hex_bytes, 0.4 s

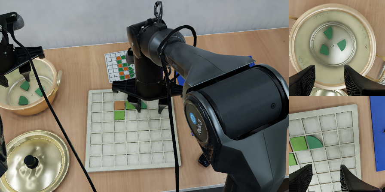R 13 599 331, 3 100 -8, 99 -4 -12, 44. L -294 538 372, -4 99 10, 94 0 34, 44. Camera 655, 0 86 52, 100 0 0

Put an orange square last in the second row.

861A4081C83D83A9118B98008008008008008008DB
